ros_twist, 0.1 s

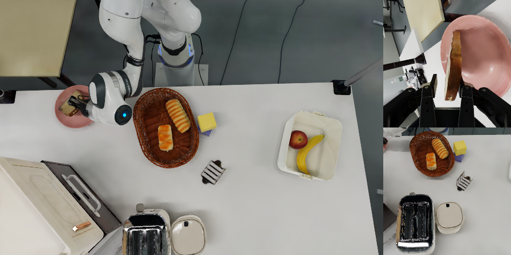R 363 -375 100, -24 -76 -61, 25 56 -79, 39. Camera 658 117 1150, -21 -1 -98, -4 100 0

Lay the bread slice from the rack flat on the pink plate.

twist: {linear: {x: -0.002, y: 0.021, z: -0.028}, angular: {x: 0.00, y: 0.00, z: 0.00}}
gripper: {position: 0.045}
